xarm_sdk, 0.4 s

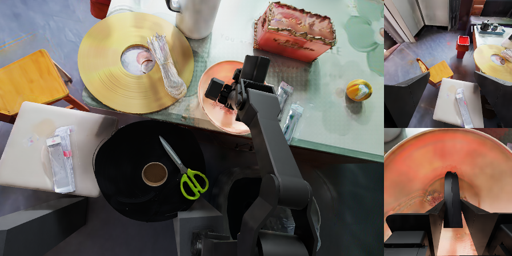R 444 -411 59, 41 -18 -90, -40 -92 0, 25. L 351 314 288, 78 2 -63, 1 -100 -2, 86. Camera 230 -192 602, 20 -14 -97, -3 -99 14
right.set_servo_cartesian([444.1, -410.5, 59.1, -179.9, -26.5, -23.5])
right.set_gripper_position(250)
left.set_servo_cartesian([350.6, 314.0, 287.6, -178.2, -50.9, -0.7])
left.set_gripper_position(850)

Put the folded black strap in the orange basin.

right.set_servo_cartesian([445.2, -410.3, 44.3, -179.8, -26.1, -23.4])
right.set_gripper_position(437)
left.set_servo_cartesian([350.6, 314.0, 287.9, -178.2, -50.9, -0.7])
